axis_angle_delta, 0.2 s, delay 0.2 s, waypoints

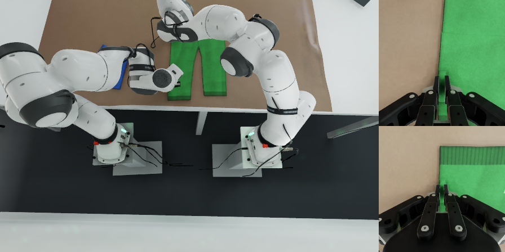R 564 102 26, 21 1 -98, 4 -100 0, 10. L 242 105 25, 37 2 -93, 5 -100 0, 11. Camera -266 -4 1055, 27 -1 -96, 2 -100 1

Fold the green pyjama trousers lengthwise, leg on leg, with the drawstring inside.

right position: 0.1 -1.0 4.0; rotation: 0.77 0.03 0.63 0.3; gripper: 0.0
left position: 0.0 -0.7 3.1; rotation: 0.29 0.14 -0.95 0.3; gripper: 0.0
